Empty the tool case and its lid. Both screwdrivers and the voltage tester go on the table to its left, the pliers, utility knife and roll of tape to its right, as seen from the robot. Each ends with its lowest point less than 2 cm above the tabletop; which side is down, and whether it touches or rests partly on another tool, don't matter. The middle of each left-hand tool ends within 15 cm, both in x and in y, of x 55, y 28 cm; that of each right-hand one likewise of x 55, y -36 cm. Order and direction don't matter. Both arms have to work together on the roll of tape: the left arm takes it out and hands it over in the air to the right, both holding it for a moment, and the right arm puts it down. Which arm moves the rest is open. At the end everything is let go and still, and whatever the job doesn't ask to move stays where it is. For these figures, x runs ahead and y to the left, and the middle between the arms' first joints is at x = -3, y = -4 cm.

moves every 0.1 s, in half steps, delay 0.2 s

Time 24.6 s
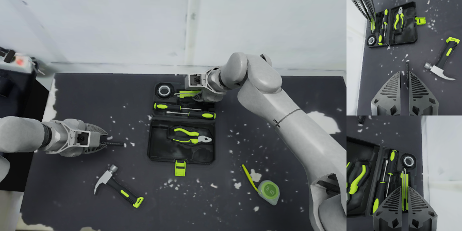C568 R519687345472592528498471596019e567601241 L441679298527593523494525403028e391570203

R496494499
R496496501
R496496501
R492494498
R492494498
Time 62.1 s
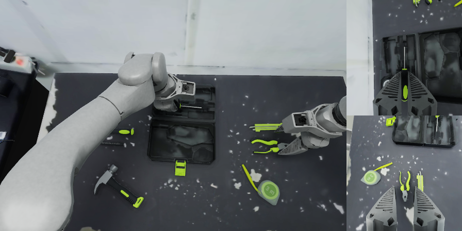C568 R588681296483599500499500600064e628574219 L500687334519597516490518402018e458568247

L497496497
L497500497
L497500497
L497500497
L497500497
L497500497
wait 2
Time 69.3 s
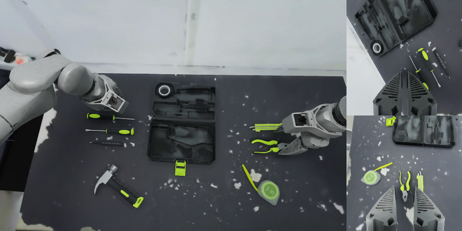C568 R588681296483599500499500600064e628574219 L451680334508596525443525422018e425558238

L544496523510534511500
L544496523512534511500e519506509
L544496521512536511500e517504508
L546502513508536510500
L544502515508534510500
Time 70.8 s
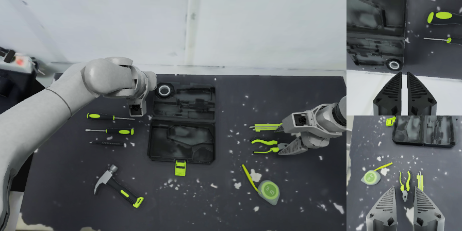C568 R588681296483599500499500600064e628574219 L478678350509588546400507507018e445558245

L527516507506524508500e512516503
L526524502501510502500
L520522503500506500500
L514520501
L506518501
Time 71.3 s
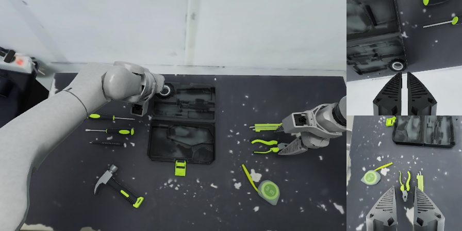C568 R588681296483599500499500600064e628574219 L484681353512586549403499525018e450560246

L504516499
L504514499
L504514499
L504514499
L504514499
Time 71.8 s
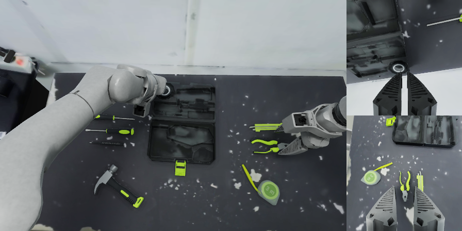C568 R588681296483599500499500600064e628574219 L485685353512587549403499525018e452563246

L504510499
L502506499
hold
hold
hold
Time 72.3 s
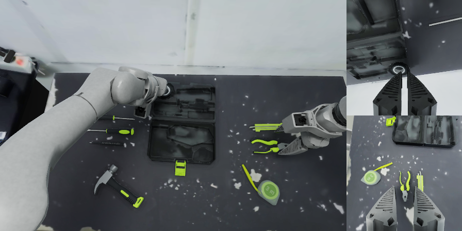C568 R588681296483599500499500600064e628574219 L485687353512587549403500525018e453564247

L502506499
L500510498
L500510498
L500510498
L502512499
L502510499
L502508499
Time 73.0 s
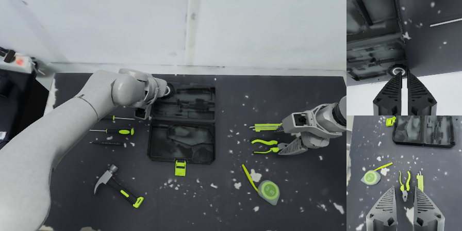C568 R588681296483599500499500600064e628574219 L485689353512587549403500525018e453566247

L500508500
L500508500
L500508498
L500506498500500500495
L499504498498500501495
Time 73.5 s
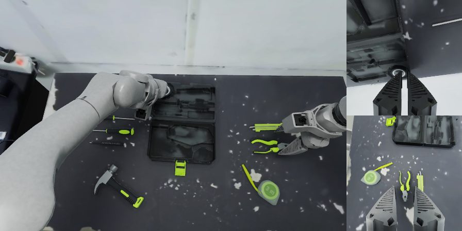C568 R588681296483599500499500600064e628574219 L485690353513586549403500525018e454567247

L499502498498500501492
L501504494498500500493
L501504494498500500495
L501504494498500500495
L501504494498500500495
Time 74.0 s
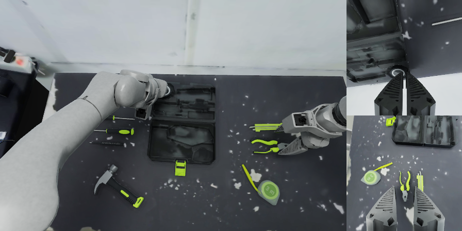C568 R588681296483599500499500600064e628574219 L485690354512586549403500525009e454567247

L501500494498500500505
L501496494
L502492492
L501488494
L501486496
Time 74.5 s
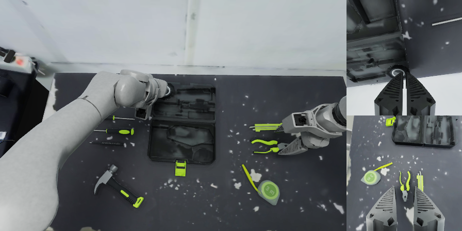C568 R588681296483599500499500600064e628574219 L485690353512587548403499526009e454567247

L500488498
L500488498
L503488497
L503488495
L503488495
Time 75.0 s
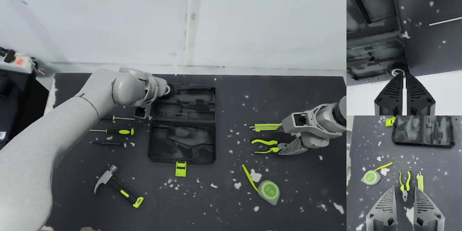C568 R588681296483599500499500600064e628574219 L485687354512587549403499526009e453565247

L501492496
L501496496
L503498497
L503498497
L503498495
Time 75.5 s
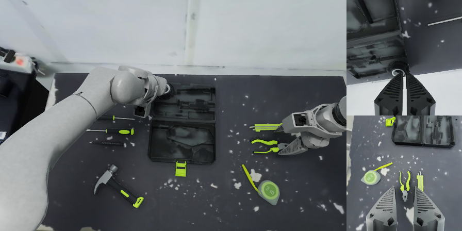C568 R588681296483599500499500600064e628574219 L485686353512587549403499525009e453564247

L505498495
L505498497
L503498497
L505500495
L505500495
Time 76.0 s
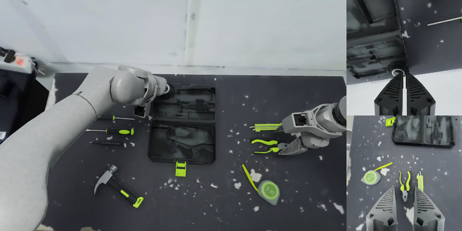C568 R588681296483599500499500600064e628574219 L485686353512587549403499525009e453564247

L505498497
L503498497
L505500495
L505500495
L505500495
L505500495
L505498495
L505498495
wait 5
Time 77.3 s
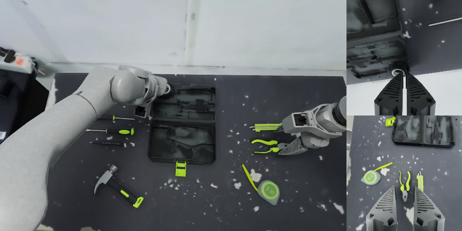C568 R588681296483599500499500600064e628574219 L485686353512587548403500525009e452563246

hold
R496478501500500500514 L502478499
R491456504500500500514 L505456497
R479454509502508509508 L520444484502504500500
R466462512504514517500 L533446473502506500500
R471474510505512515500 L535452475502506499500
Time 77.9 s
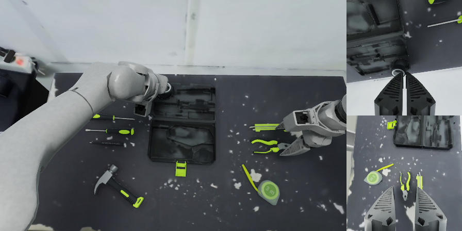C568 R585675297481598500500500600077e629573218 L487679351512587547404499526009e450559246

R467482511506512516500 L541466475502508499500
R458484513506516518500 L550478465502510499500
R456488510504516519500 L555482460500510498500
R457490508504516519500 L555484460500508498500
R457490508504516519500 L557484460502508500500
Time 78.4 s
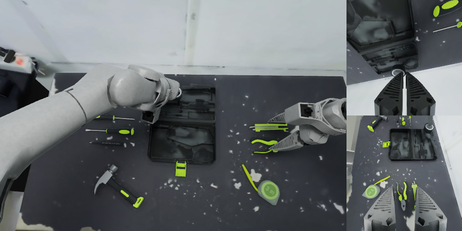C568 R575669300466594508512496599077e631573215 L499672341517587546406500534009e445551244

R457490508504516519500 L557486458502510500500
R457490508504516519500 L557484460502510499500e490498498
R457490508504514519500 L557484458500510498500e492500498
R457490508504514517500 L551494457500510500500
R453488509506516520500 L552494455500510500500
